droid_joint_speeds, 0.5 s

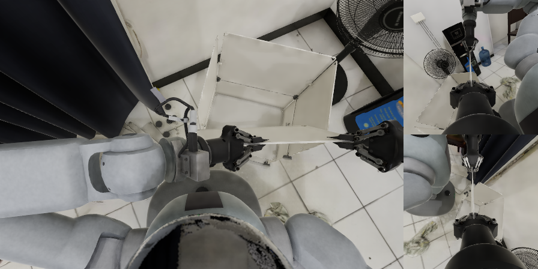R joints -8 -51 14 116 70 -3 -87, 225 -288 797, 34 40 -85, 93 2 38, 5. L joints 95 44 -110 -136 -115 27 2, 228 -145 785, 20 -86 -48, -93 -1 -37, 5. Camera 136 5 1243, 24 -1 -97, -4 -100 0

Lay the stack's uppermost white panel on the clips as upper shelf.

[0.05, -0.17, -0.28, 0.00, -0.04, 0.23, 0.24, 1.00, 0.12, 0.26, 0.15, 0.22, 0.44, -0.24, 0.11, 1.00]
